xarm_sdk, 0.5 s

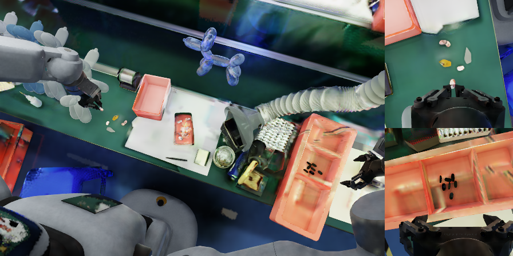R 437 -671 150, 4 10 -99, 94 -35 0, 100. L 393 292 92, -1 0 -100, -97 23 1, 10. Camera 144 -198 966, 31 11 -94, 33 -95 0
right.set_servo_cartesian([437.3, -671.3, 149.6, 179.8, -5.9, 69.7])
right.set_gripper_position(835)
left.set_servo_cartesian([392.9, 292.4, 92.4, 179.6, 0.0, -103.3])
left.set_gripper_position(80)

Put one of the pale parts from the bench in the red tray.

right.set_servo_cartesian([437.5, -671.3, 149.5, 179.8, -5.9, 69.7])
right.set_gripper_position(849)
left.set_servo_cartesian([393.8, 294.7, 120.8, 180.1, -0.2, -100.6])
left.set_gripper_position(42)
